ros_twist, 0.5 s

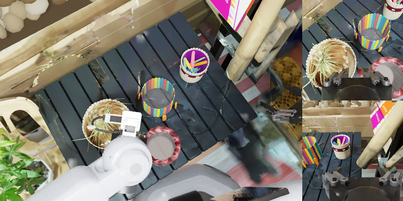R 291 -324 201, 76 24 -60, 28 -96 -3, 90. L 322 113 179, 35 -8 -93, -44 -90 -9, 33. Camera 162 103 1036, 26 -9 -96, -32 -95 0

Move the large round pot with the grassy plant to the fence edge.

right_twist: {linear: {x: 0.000, y: 0.000, z: 0.000}, angular: {x: 0.00, y: 0.00, z: 0.00}}
right_gripper: {position: 0.090}
left_twist: {linear: {x: 0.008, y: -0.006, z: -0.010}, angular: {x: 0.00, y: 0.01, z: -0.01}}
left_gripper: {position: 0.032}
